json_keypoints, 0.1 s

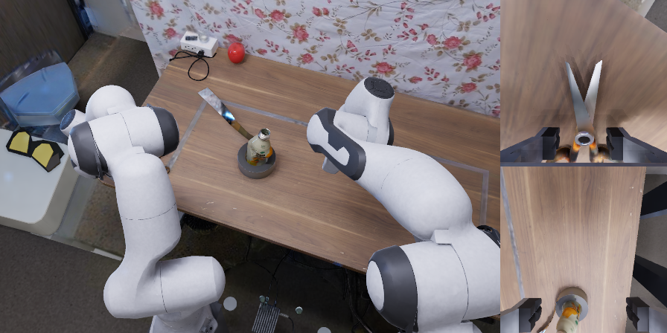R 500 -4 278, 0 21 -98, -100 0 0, 78. L 397 630 23, 17 -38 -91, 91 42 -1, 44. Camera -143 2 1225, 47 17 -86, 33 -94 0
{"right": {"points": [500.7, -29.2, 395.1, 549.3, -4.3, 277.5, 451.4, -4.5, 277.8]}, "left": {"points": [376.8, 676.2, 132.3, 426.4, 643.9, 23.2, 368.5, 616.9, 23.5]}}

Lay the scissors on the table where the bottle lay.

{"right": {"points": [500.6, -28.9, 395.0, 549.3, -4.2, 277.4, 451.3, -4.4, 277.6]}, "left": {"points": [377.0, 675.8, 124.5, 428.2, 644.1, 15.7, 369.3, 616.5, 15.5]}}
